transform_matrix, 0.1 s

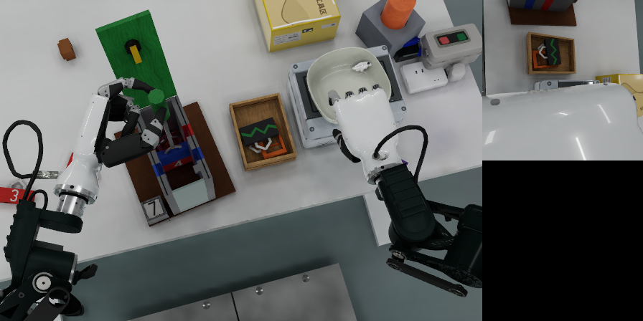R 458 -248 195, 45 41 -80, 88 -6 46, 40, tips -27 120 160, -31 181 177, -33 125 126, -53 131 115, -72 137 105. L 480 14 374, 18 -98 11, 98 18 -1, 20, tips 30 120 194, 31 178 204, 39 130 153, 60 135 147, 81 139 140. Camera 155 -14 1118, 28 -7 -96, -25 -97 0
right matrix: -0.138 0.884 0.446 0.458 0.912 -0.062 0.406 -0.248 0.387 0.463 -0.798 0.195; gripper: 0.040; thumb: -0.027 0.120 0.160; index: -0.031 0.181 0.177; middle: -0.033 0.125 0.126; ring: -0.053 0.131 0.115; little: -0.072 0.137 0.105
left matrix: 0.006 0.983 0.181 0.480 -0.109 0.181 -0.977 0.014 -0.994 -0.014 0.108 0.374; gripper: 0.020; thumb: 0.030 0.120 0.194; index: 0.031 0.178 0.204; middle: 0.039 0.130 0.153; ring: 0.060 0.135 0.147; little: 0.081 0.139 0.140

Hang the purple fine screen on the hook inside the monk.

right matrix: -0.067 0.891 0.449 0.447 0.894 -0.147 0.424 -0.268 0.443 0.430 -0.787 0.198; gripper: 0.045; thumb: -0.027 0.121 0.160
left matrix: 0.008 0.984 0.180 0.480 -0.109 0.180 -0.978 0.014 -0.994 -0.012 0.109 0.374; gripper: 0.000; index: 0.031 0.177 0.204
